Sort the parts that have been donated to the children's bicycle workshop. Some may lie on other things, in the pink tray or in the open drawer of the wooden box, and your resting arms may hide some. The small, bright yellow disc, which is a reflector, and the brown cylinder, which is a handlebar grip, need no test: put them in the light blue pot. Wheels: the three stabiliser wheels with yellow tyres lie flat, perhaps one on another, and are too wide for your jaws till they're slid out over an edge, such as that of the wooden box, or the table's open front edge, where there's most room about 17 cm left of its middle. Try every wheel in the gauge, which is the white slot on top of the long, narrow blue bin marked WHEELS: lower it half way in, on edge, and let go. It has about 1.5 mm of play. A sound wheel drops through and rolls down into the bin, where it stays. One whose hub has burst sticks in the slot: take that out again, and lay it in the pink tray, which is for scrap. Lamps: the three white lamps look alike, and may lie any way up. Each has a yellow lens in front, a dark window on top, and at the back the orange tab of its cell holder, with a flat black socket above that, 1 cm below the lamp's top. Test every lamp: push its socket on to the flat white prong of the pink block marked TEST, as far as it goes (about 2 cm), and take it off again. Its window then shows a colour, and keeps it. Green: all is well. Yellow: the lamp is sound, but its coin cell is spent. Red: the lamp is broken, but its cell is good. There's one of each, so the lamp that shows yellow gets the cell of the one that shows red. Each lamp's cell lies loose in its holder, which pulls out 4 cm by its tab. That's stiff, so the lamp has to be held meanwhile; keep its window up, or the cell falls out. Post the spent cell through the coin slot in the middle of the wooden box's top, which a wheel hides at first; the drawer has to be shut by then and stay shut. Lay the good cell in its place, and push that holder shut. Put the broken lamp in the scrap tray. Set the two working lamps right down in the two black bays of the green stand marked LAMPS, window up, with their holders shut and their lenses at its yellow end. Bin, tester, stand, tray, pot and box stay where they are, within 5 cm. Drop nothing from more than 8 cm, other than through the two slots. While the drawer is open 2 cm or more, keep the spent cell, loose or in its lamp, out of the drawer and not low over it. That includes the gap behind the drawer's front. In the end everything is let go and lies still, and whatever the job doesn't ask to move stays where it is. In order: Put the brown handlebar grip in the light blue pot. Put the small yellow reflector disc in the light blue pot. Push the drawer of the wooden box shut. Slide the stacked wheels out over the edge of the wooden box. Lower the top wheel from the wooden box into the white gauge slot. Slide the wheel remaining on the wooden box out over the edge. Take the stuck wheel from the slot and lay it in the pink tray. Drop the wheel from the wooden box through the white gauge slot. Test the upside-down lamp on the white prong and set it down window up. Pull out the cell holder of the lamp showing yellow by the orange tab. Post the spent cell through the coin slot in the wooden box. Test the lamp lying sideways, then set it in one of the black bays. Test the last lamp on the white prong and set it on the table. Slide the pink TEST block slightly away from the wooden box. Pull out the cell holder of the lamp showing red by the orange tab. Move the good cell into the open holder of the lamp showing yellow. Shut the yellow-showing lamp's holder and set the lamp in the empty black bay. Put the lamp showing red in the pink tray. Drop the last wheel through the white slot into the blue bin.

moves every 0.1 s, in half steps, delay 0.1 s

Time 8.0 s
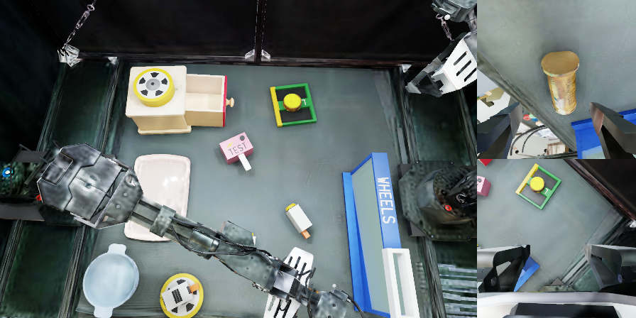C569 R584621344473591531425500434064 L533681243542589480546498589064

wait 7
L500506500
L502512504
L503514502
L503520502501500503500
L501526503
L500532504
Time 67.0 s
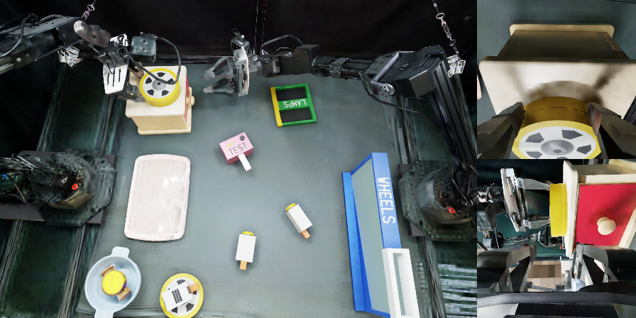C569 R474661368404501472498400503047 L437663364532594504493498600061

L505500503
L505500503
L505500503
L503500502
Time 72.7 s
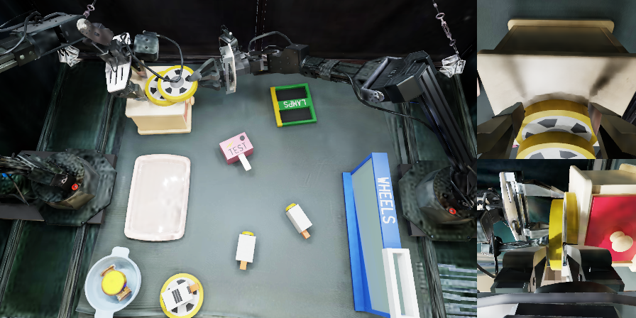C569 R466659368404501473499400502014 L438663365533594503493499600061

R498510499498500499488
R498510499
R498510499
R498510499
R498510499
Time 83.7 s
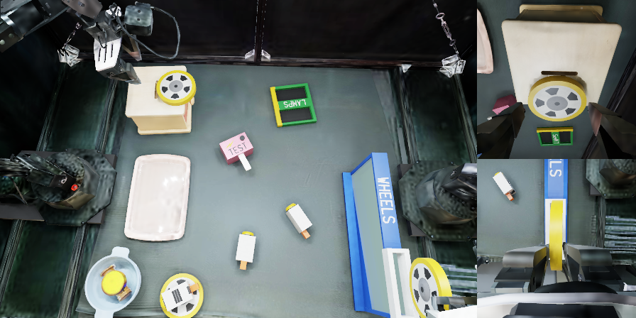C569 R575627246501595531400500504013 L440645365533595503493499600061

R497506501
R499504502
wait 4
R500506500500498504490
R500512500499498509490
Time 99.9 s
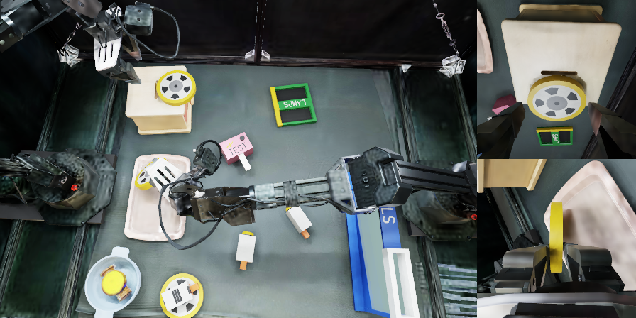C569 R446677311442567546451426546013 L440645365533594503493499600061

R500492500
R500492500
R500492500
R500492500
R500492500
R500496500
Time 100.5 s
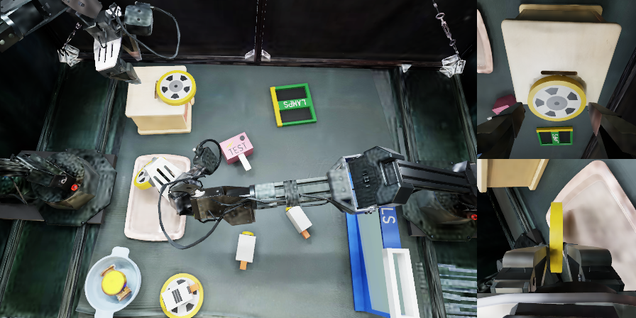C569 R446676311442567546451426546013 L440645365533594503493499600061

hold
hold
R502506501
R502512501
R502512501
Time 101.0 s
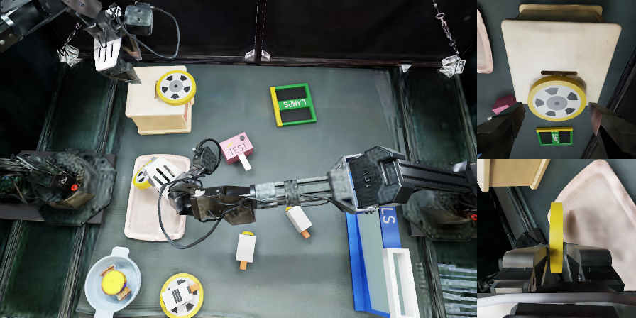C569 R445675311441566546452425546013 L440645365533594503493499600061

R504520500
R507526500
R506522501
R505516499
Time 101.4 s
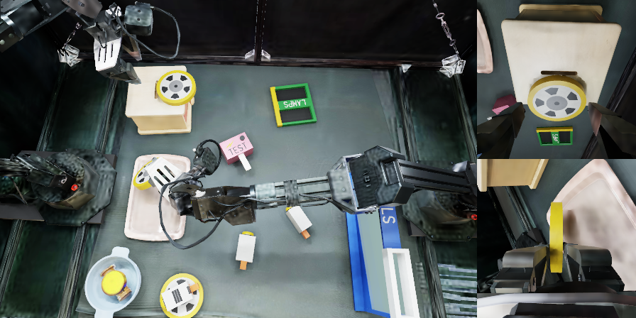C569 R445676311441566546452425546013 L440645365533594503493499600061

R506514501
R505512499
R504510500
R503508502
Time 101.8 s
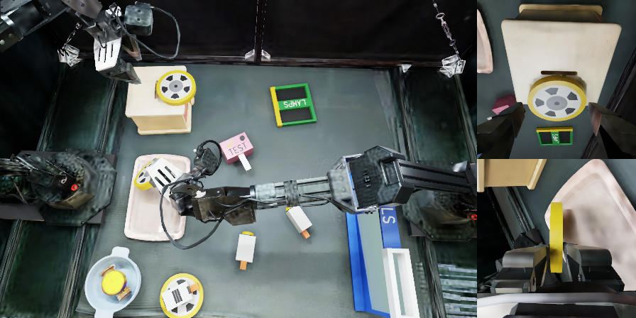C569 R446677311441566546452425546013 L440645365533594503493499600061

R503508502
R503508499
R503508499
R504508500
R504508500
R503508499
R503508499
R504508500
R504510500
R503508499
R503508499
R504508500
R504508500
R503508499
R503508499
R504508500
R504508500
R503508499
R503508499
R504510500
R504510500501500498520
R503508499501500498520
R505510499499500497515
R505510499
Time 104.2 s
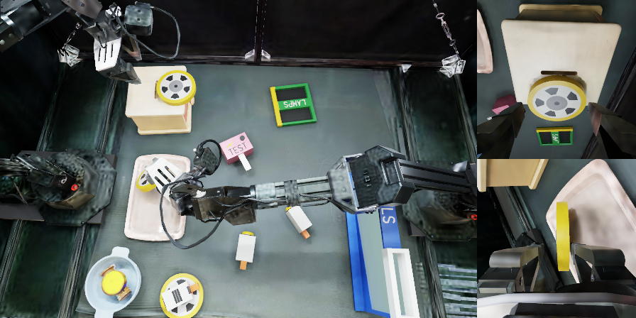C569 R446677311440566546452425545031 L440645365533594503493499600061

R505512499
R505514499
R505516499
R515518491
R526522481
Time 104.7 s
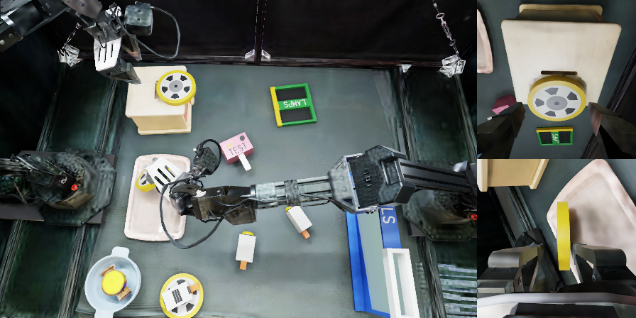C569 R446676311440566546452425546031 L440645365533594503493499600061

R531520472
R534520464
R536520456
R538520457
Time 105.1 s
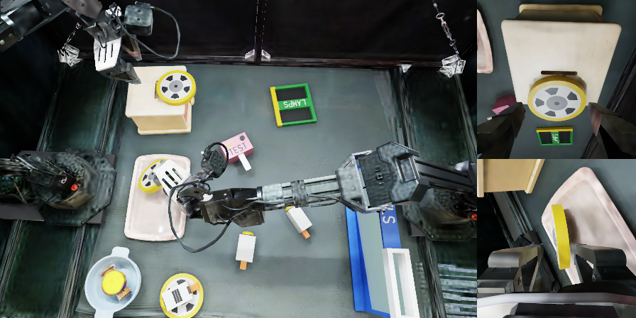C569 R450677309441566546453425547031 L440645365533594503493499600061

R532488463
R526456469
R522438483495502497500
R520440491490504496500
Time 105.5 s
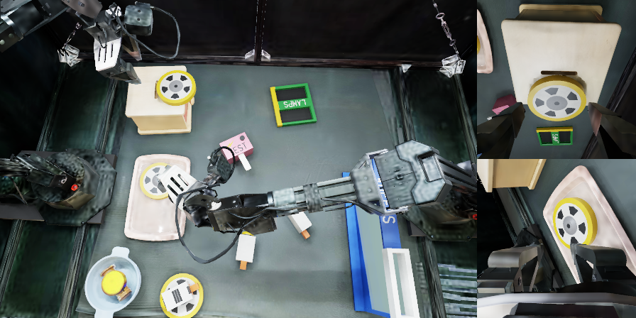C569 R454670305440565546453425546031 L440645365533594503493499600061

R520466505477508500500
R517484518465512504500
R519504535459514505500
R520518540457516504500
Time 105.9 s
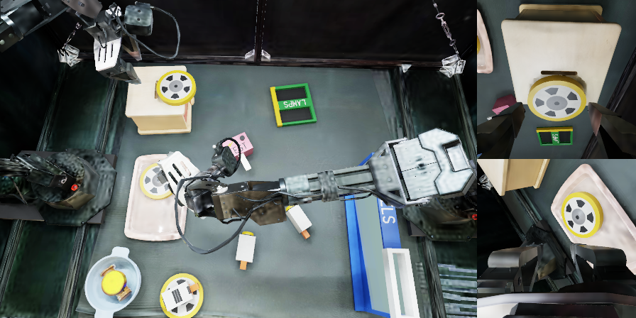C569 R456660306439570538458431559031 L440645365533594503493499600061

R519524538456516503500
R519526530456514503500
R518524528456514503500
R518524528456514503500
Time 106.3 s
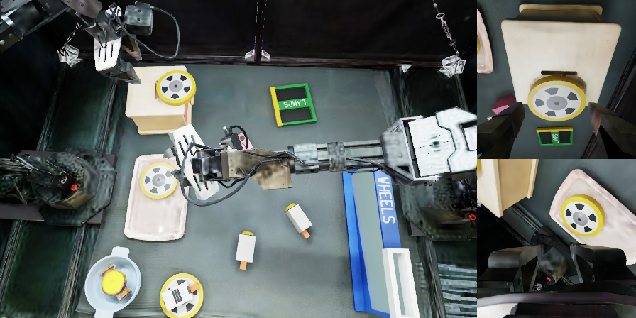C569 R459659313438574525468447578031 L440645365533594503493499600061

R519524530454514502505
R519526530454514502505
R517526529453516504500
R518526528453516504500
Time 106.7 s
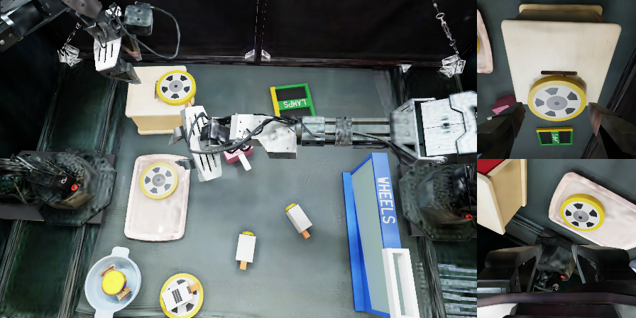C569 R461658320436576511476467591035 L440645365533594503493499600061

R518524528453516504500
R517522529453516504500
R517524529453516504500
R517524529450516505500
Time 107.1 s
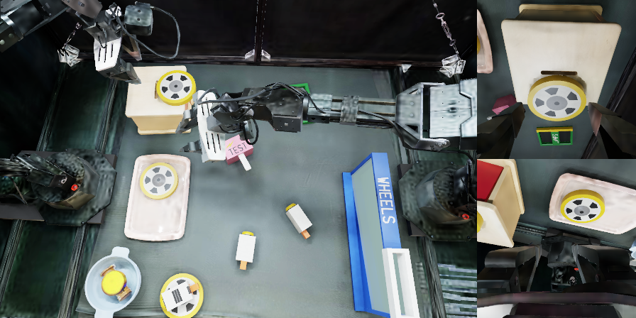C569 R464658327432573497485490598036 L440645365533594503493499600061

R517522527450516505500
R516522528450516505500
R514522527450516505505
R516522528449516504505
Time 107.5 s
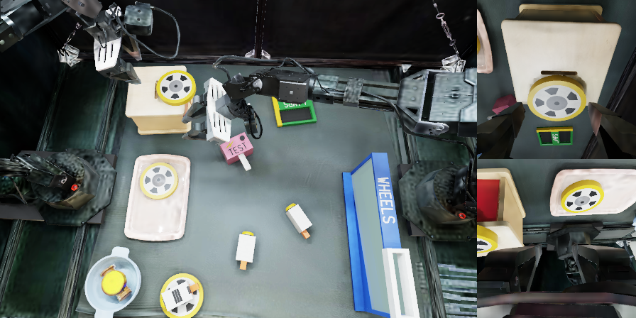C569 R466657333426566485493515599036 L440645365533594503493499600061

R516526528449516504500
R517532527448516501500
R516538528448516501500
R515542526445516502500
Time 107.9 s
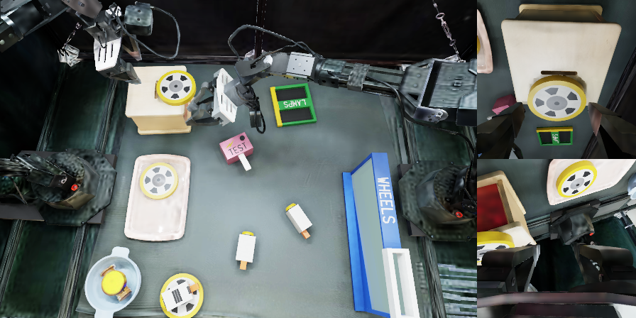C569 R468653340421556476499539592040 L440645365533594503493499600061

R516548528446516500500
R513548529444516499500
R513548529443514501500
R514548530443514501500
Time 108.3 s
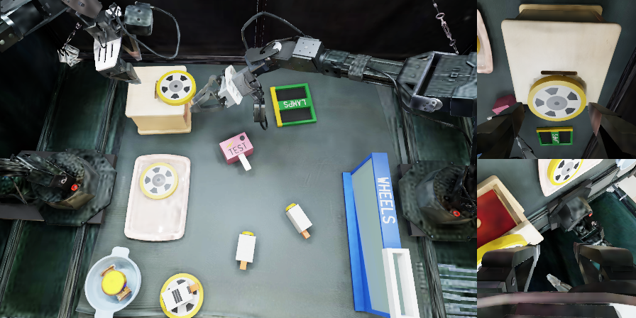C569 R471652346416544469503561579040 L440645365533594503493499600061

R514546530445516502505
R513546532445516502505
R513544529442514502500
R513546532442514502500
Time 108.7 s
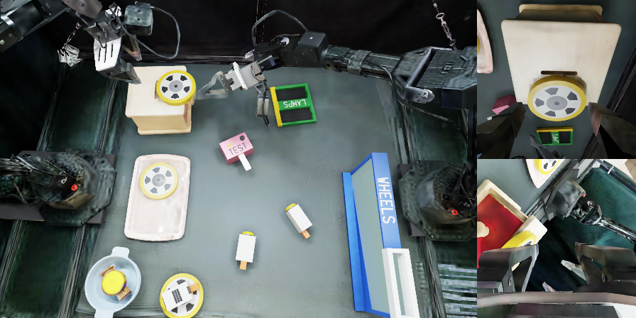C569 R473652353411530466504579561044 L440645365533594503493499600061

R513542532442516502500
R514544534441516501500
R514544534441516501500
R513544536442514502500
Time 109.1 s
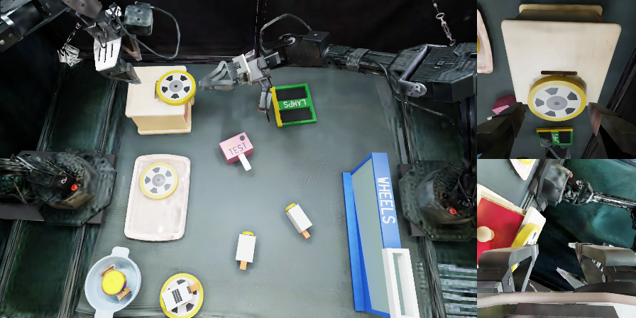C569 R475651359407516467503593537044 L440645365533594503493499600061

R512544538442516502500
R512546538441516504500
R502558527452512501500
R493566515466508498500
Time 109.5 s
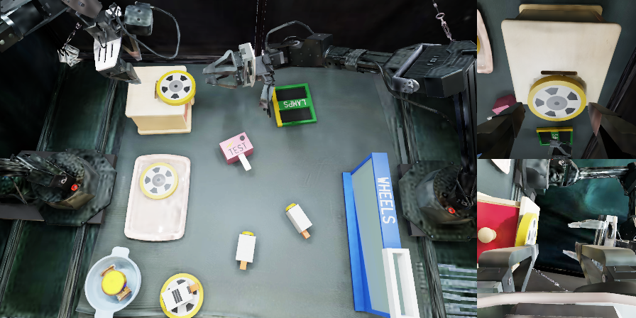C569 R477651366404504472500599513044 L440645365533594503493499600061

R488568504474504496500
R487560502478502498500
R488552500480502497500
R490544496482502498500
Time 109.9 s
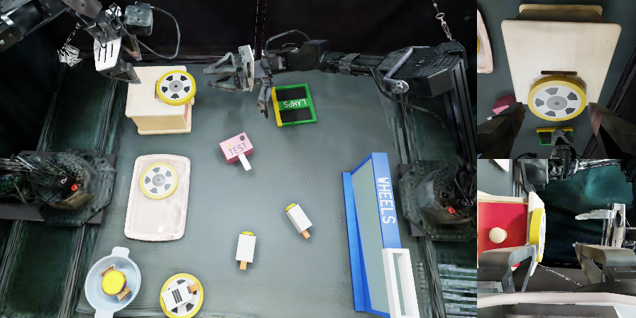C569 R476656368403501474500600505044 L440645365533594503493499600061

R490544496485500498500
R487544494487500499500
R486548492486500496500
R486548489488500497500
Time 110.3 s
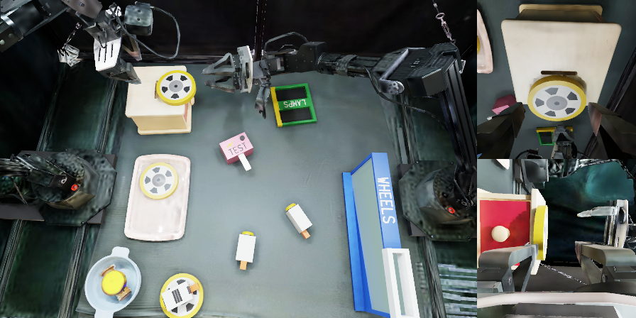C569 R475658369403500475499600503044 L440645365533594503493499600061

R488544488488500497500
R493540489488498497500
R495536492488500497500
R495538492488500497500
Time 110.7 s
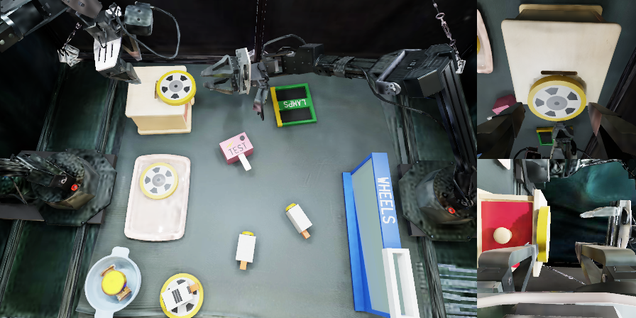C569 R474659369403500475499600503044 L440645365533594503493499600061

R495538492488500497500
R495538492488500497500
R495538492488500497500
R495536492488500497500
R495536492488500497500
R496528491490498496500
R496522491492498498500
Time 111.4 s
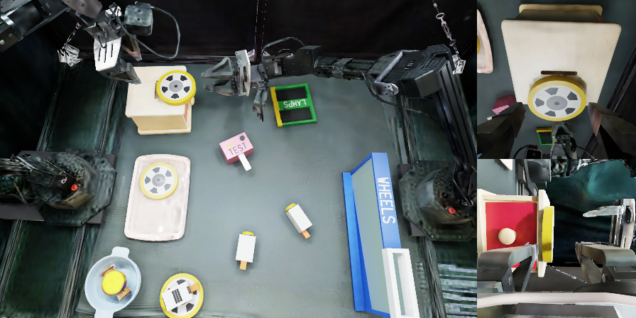C569 R474661369403500475500600502044 L440645365533594503493499600061

R496524491492498498500
R496522491492498498500
R498524492490498496500
R498522492492500498500
R498522492492500498500
R498522492492500498500
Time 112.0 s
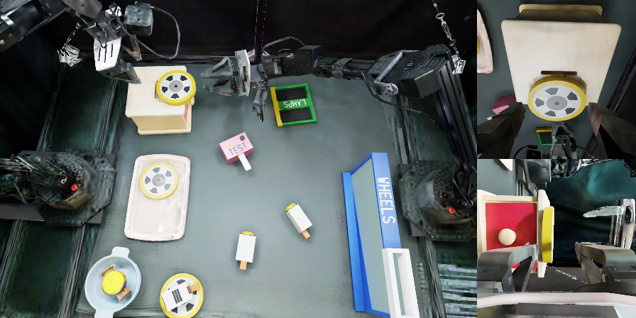C569 R474661369403500475499600501044 L440645365533594503493499600061

R498524492492500498500
R498524492492500498500
R498524492492498498500
R498524492492498498500
R498524492492500498500
R498522492492500498500
R498522492492500498500
R498524492492500498500
R498524492492500498500
R498524492492498498500
R497526493492498498500
R499526495492500498500
R499524495492500498500
R499522495492500498500
R499522495492500498500
R499522495492500498500
R499522495492500498500
R499522495492500498500
R499522495492500498500
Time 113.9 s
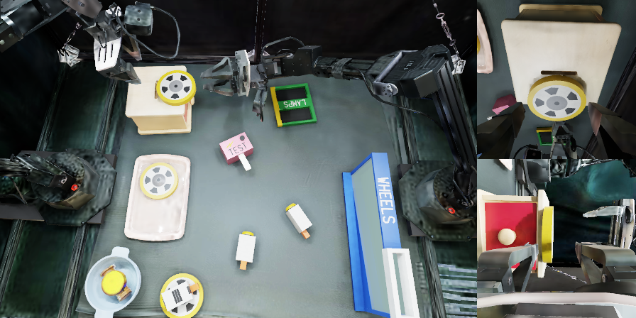C569 R474661369403500475499600501044 L440645365533594503493499600061

R500520493492498498500
R499514495
R499508495
R499506497
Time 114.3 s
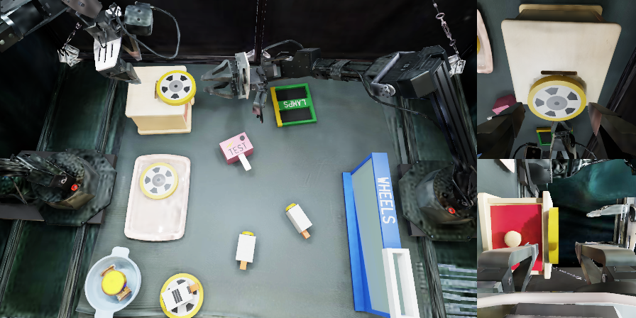C569 R474663368403500475500600498044 L440645365533594503493499600061

R499504497
R499504497
hold
hold
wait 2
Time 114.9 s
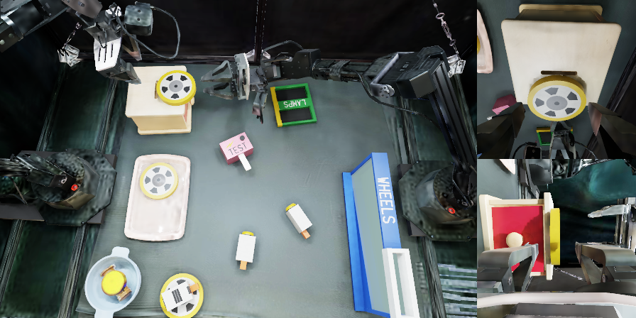C569 R474664368403500475501600497044 L440645365533594503493499600061

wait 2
R487500499
R475500499
R478502498
R479502496
R480502502
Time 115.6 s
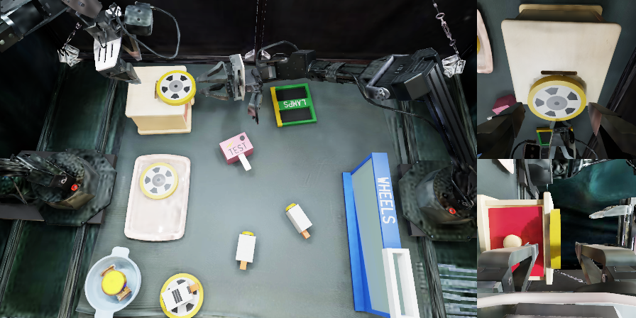C569 R471664367403500474500600497044 L440645365533594503493499600061

R480500502
R483500501
R489500503
R490500501
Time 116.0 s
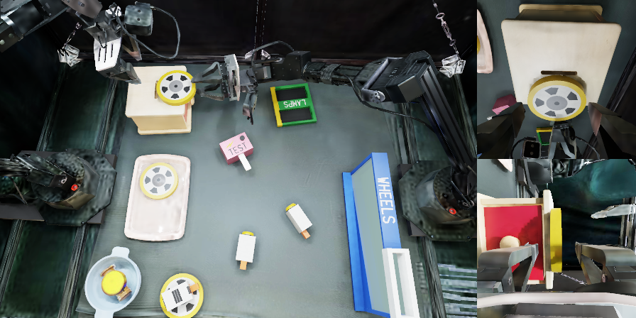C569 R467664367403500474500600497044 L440645365533594503493499600061

R487500502
R485500502
R489500503
R495498501
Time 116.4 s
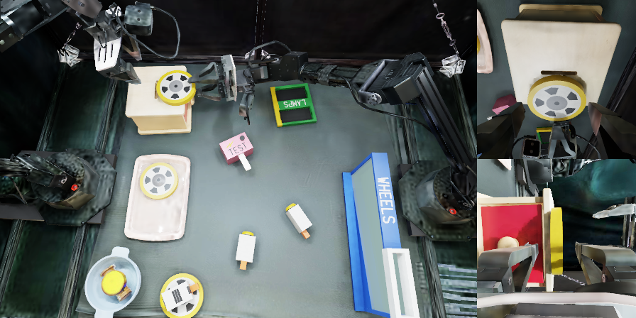C569 R465665367403500474500600497044 L440645365533594503493499600061

R498498503
hold
hold
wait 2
R499498502502502501460
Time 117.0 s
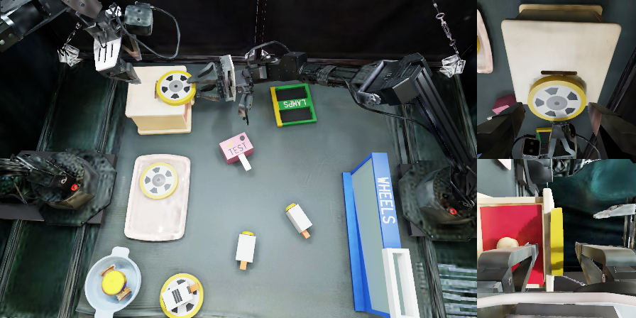C569 R465665367403500474501600497044 L440645365533594503493499600061

R500498500500502500460
R502498501502500501470
R500498500502500501488
R502500501502500501488
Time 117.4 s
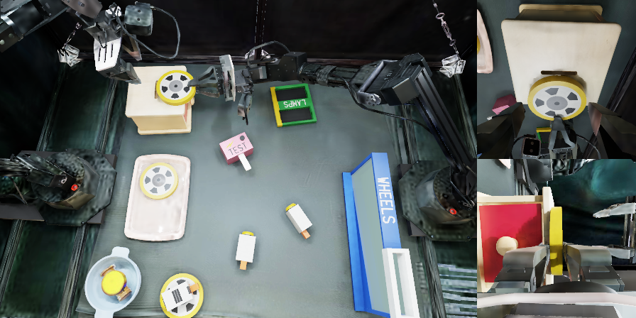C569 R465665368403500475500600497013 L440645365533594503493499600061

R501500498502500501488
hold
hold
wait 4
R507480500
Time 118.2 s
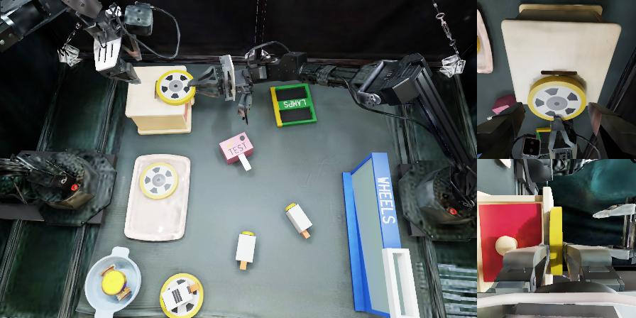C569 R465664367403500475500600498013 L440645365533594503493499600061

R512460503
R525440490505490499490
R537420478512482500490
R545422464520472503490
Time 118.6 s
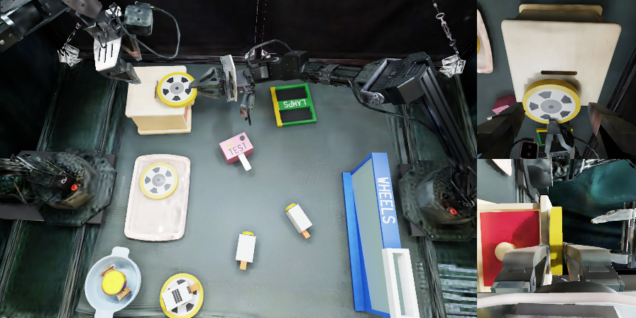C569 R466662364404501471502600499013 L440645365533594503493499600061

R550436460523468505490
R550452456524464503490
R548456452524462503490
R549456450524462503490
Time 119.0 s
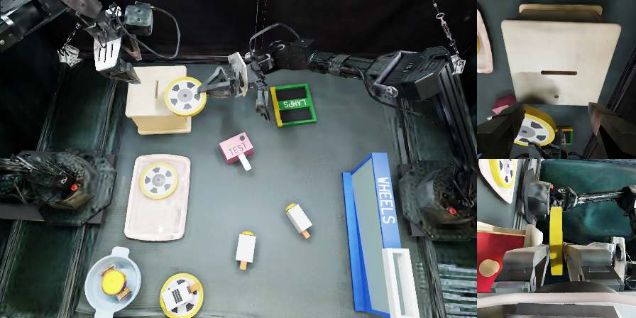C569 R474655355413505451500599510013 L440645365533594503493499600061

R545452453526462504490
R546448455527464505490
R546446455529464506490
R545448453527462505490
